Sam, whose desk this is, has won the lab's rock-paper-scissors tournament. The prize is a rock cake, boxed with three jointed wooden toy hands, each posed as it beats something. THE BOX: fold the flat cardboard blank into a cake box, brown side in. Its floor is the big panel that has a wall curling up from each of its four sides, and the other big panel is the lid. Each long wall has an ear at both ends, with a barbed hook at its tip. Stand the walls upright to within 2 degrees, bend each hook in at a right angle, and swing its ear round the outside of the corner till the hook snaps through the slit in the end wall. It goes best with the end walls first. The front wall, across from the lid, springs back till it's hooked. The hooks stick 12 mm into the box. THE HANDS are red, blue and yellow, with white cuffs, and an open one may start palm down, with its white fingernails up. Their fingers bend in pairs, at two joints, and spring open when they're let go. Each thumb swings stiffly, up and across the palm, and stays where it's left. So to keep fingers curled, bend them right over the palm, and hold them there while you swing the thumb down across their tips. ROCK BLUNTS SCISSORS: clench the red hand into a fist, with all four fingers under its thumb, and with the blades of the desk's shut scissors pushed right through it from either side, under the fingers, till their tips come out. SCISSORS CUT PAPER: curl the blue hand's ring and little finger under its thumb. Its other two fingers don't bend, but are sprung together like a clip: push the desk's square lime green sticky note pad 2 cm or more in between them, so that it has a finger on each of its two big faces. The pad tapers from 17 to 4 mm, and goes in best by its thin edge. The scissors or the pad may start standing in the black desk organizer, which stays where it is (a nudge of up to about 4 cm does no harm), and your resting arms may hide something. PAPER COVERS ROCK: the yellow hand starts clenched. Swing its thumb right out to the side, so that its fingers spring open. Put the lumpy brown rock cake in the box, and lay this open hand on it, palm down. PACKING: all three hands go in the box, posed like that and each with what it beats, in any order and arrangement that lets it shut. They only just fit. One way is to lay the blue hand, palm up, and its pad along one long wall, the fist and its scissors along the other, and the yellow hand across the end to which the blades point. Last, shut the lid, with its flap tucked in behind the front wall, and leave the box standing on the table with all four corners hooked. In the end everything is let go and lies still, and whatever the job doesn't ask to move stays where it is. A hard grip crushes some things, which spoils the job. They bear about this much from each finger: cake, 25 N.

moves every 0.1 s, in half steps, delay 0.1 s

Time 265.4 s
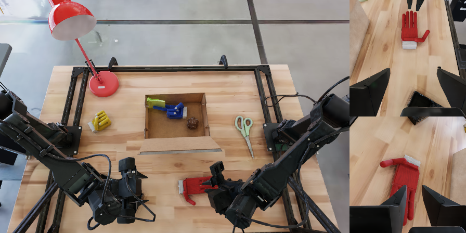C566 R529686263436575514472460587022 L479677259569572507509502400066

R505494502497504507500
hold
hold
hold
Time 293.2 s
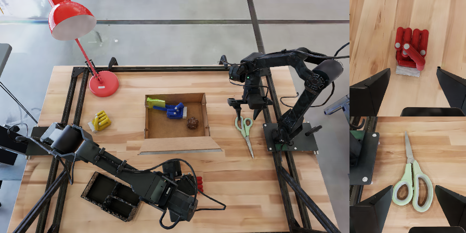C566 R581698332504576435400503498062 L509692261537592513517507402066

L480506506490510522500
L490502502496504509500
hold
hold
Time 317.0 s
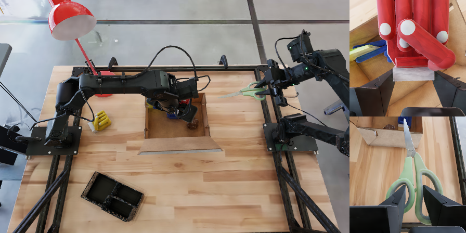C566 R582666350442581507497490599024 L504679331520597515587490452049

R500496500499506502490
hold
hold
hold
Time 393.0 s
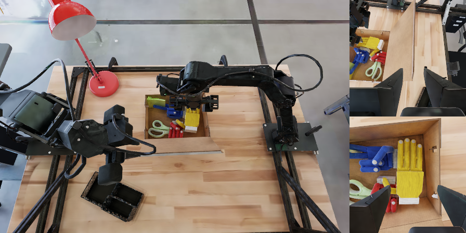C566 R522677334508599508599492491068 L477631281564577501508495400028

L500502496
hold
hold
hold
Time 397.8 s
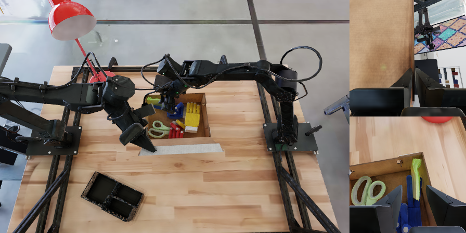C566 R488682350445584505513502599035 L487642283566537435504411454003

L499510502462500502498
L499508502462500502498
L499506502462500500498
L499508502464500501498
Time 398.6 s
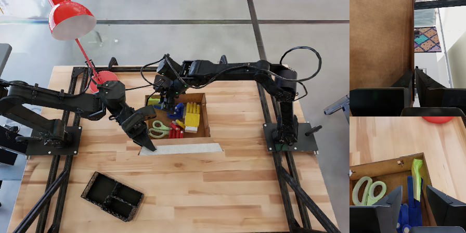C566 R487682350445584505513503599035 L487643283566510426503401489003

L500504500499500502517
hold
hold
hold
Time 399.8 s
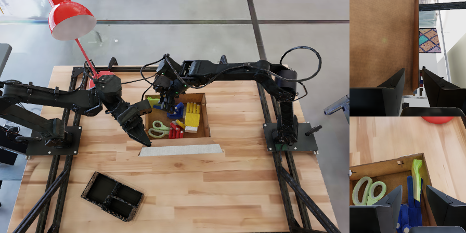C566 R487682350445584505513503599035 L483643288567511426505401490023

L484500501
L486500502
L483498503
L479500502
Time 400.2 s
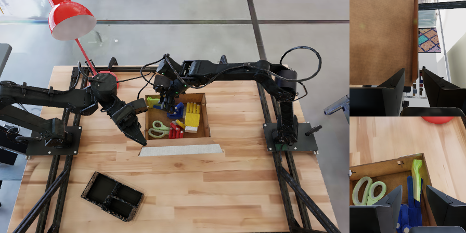C566 R487682350445584505513503599035 L480643289567511426505401490023

L481502502
L483500503
L486498502
L487500500
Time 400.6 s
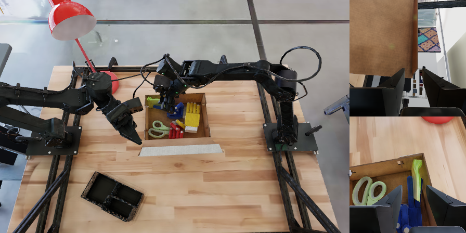C566 R487682350445584505513503599035 L476643289567511426505401490023

L487500500
L488500501
L490500502
L491500500
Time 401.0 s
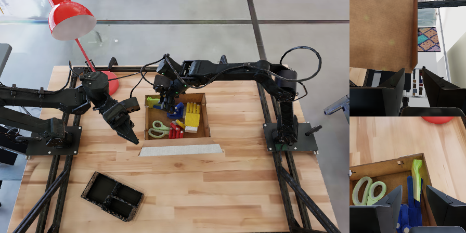C566 R487682350445584505513503599035 L474643290567510426505401490023

L489500499
L488500501
L490500502
L491500500
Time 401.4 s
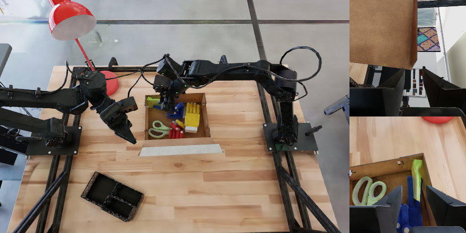C566 R487682350445584505513503599035 L472642290567510426505401490023

L491498500
L490500502
L490502502
L491500500
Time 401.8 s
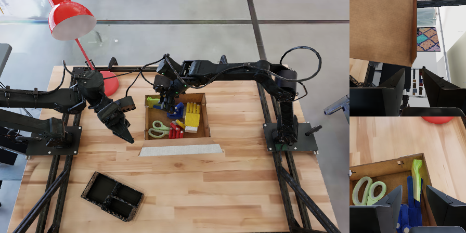C566 R487682350445584505513503599035 L470642291567510426505401490023

L496500500
hold
hold
hold
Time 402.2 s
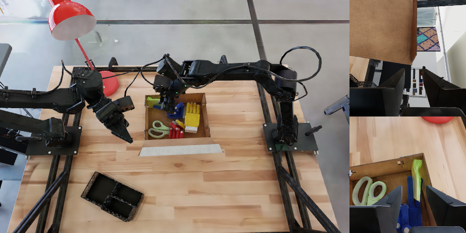C566 R487682350445584505513503599035 L469642291567510426505401490023

hold
R499510502 L499502497512498497500
R498522499 L497506492526496496500
R498526499 L497506492526496496500
R498526499 L499508493528496497500
R497526501 L498506490532496497500
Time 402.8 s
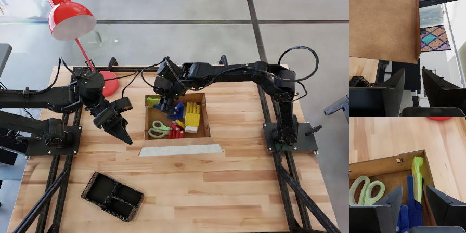C566 R487685350445584505513503599035 L469644289568519429503403477023

R498528499 L496508489539496496494
R498524499 L497510492537496495494
R500514500 L497508492537496495494
R500506500 L497508492537494495500
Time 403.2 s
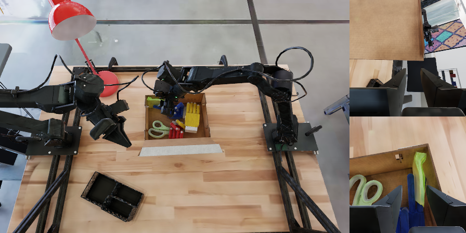C566 R487690349445584505513503599035 L468646287570535438502412452018

R500502496 L497508492539494496500
R500502496 L495510491539496496500
R502502492 L496508489537496495495
R502500490 L497508492537496495495
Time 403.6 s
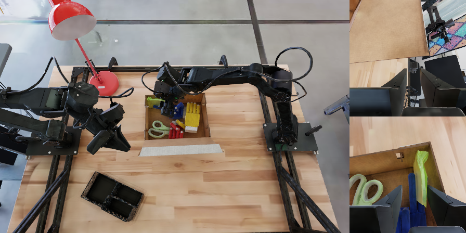C566 R487691349445584504513503599035 L467648285573549452501429430016

R501500487 L497508492537494495495
R501500489 L496506494537494497500
R501502494 L499504497523496497500
R501500494 L499504497521496497500
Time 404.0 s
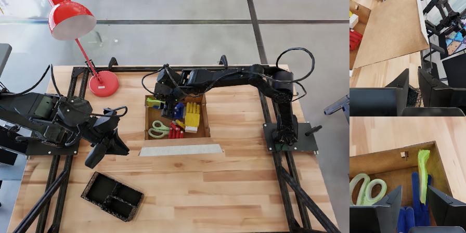C566 R487691347445584505513503599035 L466649283575557467502448415011

R502500492 L498506495525498498500
R502502492 L498504495525496498500
R500502496 L499506497523496497500
R502502496 L498506495524496496500
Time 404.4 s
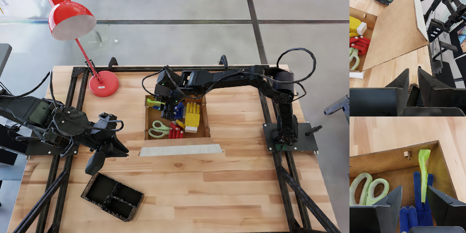C566 R487691345445584505513503599035 L466651282577560477502462408011

L500504496526496496500
L498504495525498498500
L497504497525496498500
R500500500 L498504495525496498500
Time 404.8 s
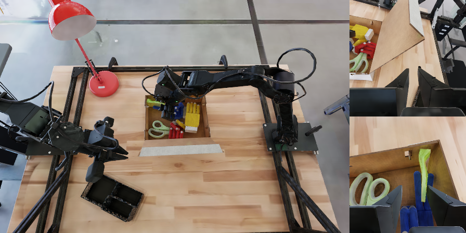C566 R487691345445584505513503599035 L465651281578561487503476403011

R498498504 L498504495526496496490
R498500508 L498504495526498496490
R499502511 L498506495526498496500
R499502506 L499502497514498498500
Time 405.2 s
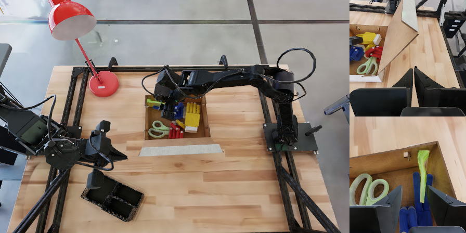C566 R487690346445584505513503599035 L465653280579561500504494400000

hold
hold
hold
hold
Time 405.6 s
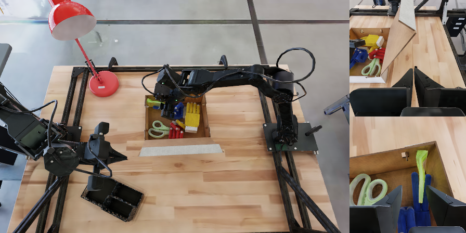C566 R487690347445584505513503599035 L465653280580560504505501400000

R491500505
R481502507
R476500509
R477502507500498500500
R487500505
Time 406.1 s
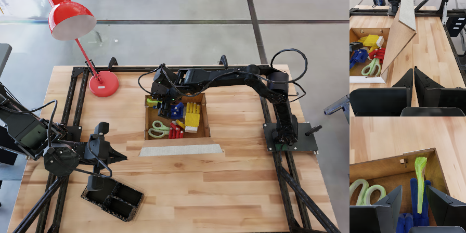C566 R484691348445584505513503599035 L465653280580560504505501400000

R496500500
R499500493
R501500489
R501500487
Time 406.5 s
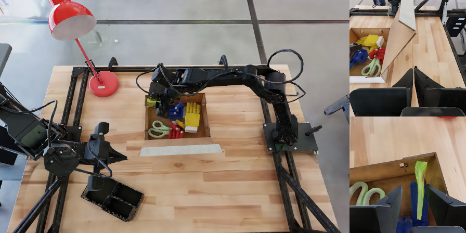C566 R482691347445584504512503599035 L465653280580560504505501400000

R501500487
R501498494
R500500496
R499500502
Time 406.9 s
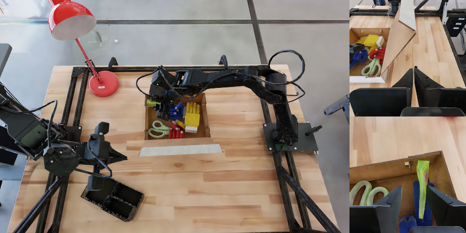C566 R483691346446584504512503599035 L465653280580560504505501400000

R500500504
R503488508
R504476506
R505472504
R507472503
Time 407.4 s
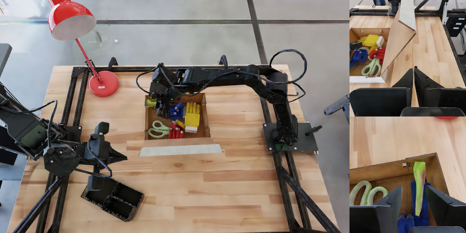C566 R483688347446584504513503599035 L465653280580560504505501400000

R507470503
R505474502
R508486506497496501500
R516494509492492503500
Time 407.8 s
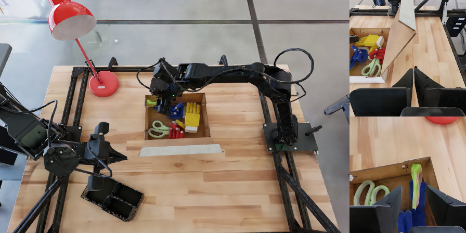C566 R484684348445584504512503599035 L465653280580560504505501400000

R520496514488490503488
R521494516488490503488
R522490514488490503493
R524492515488490503500
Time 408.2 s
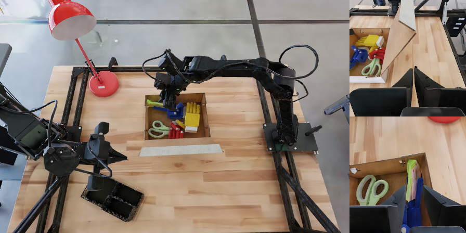C566 R488682351444582494506512599023 L465653280580560504505501400000

R520494514488492503500
R520494514488492503491
R521492516488490503491
R524492515488490503494
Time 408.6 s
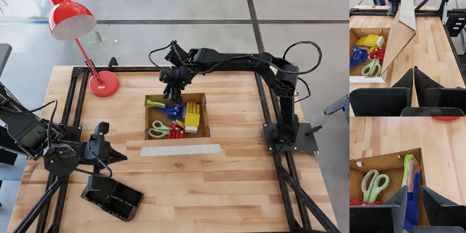C566 R492681354443580483500521598018 L465653280580560504505501400000

R523492517488490503500
R519494511488490503500
R518494513488490503493
R520496514488490503493
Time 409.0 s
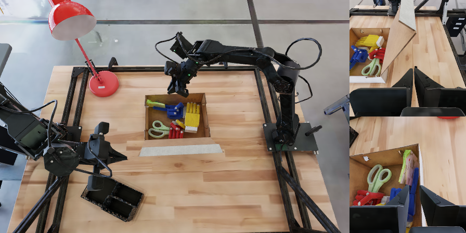C566 R496679357442577474494528596014 L465653280580560504505501400000

R523494517488490503500
R523492517488490503500
R518492513489492504500
R518496513489492504494
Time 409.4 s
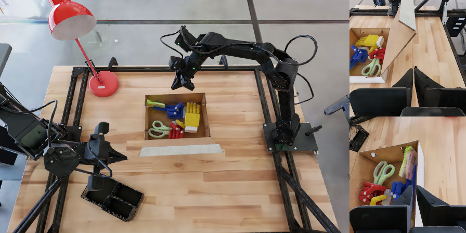C566 R500678360443573463487537592006 L465653280580560504505501400000

R517496512490492502494
R517494512490492502500
R515494511492494503500
R512498508493496501500
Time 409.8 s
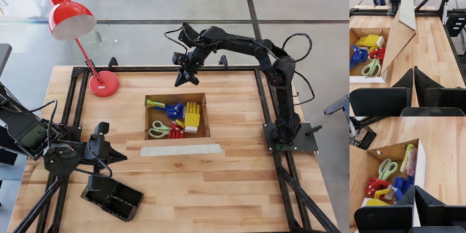C566 R504677362443569455482543589000 L465653280580560504505501400000

R508502506493494501500
R506508505493494501500
R505508504495494502500
R505508504495496502500
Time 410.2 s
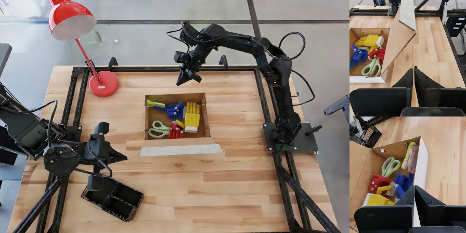C566 R506678364444565449478548585000 L465653280580560504505501400000

R503506503495496502500
R505506504495496502500
R505508504495494502500
R505508504495496502500
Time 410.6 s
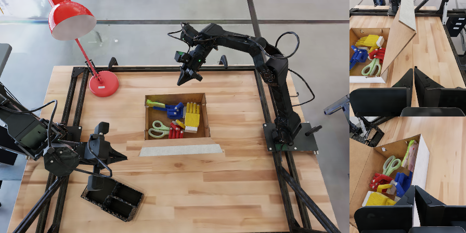C566 R507679365445563445475551583000 L465653280580560504505501400000

R505508504495496502500
R503506503495496502500
R503506503495496502500
R503506503495496502500
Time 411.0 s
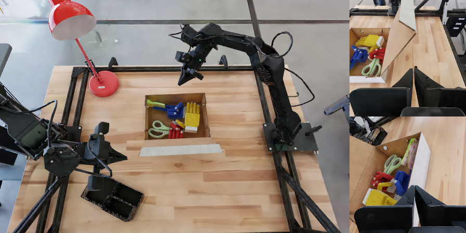C566 R507680366446560441472553580000 L465653280580560504505501400000

R503506503495496502500
R505506504496496500500
R503506503496496500500
R501502503
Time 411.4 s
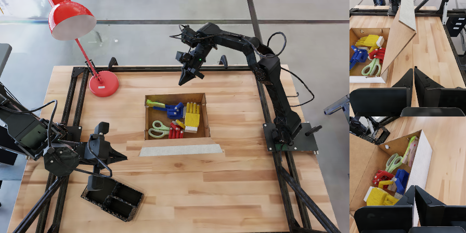C566 R508682366447557438470556577000 L465653280580560504505501400000

R500500500
hold
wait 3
L530500496
L560500490500498500500
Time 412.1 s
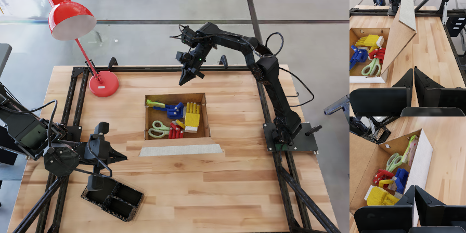C566 R508682367447557437469557576000 L465653280580560504505501400000

L555498490
L556498497
L566498506
L550496505
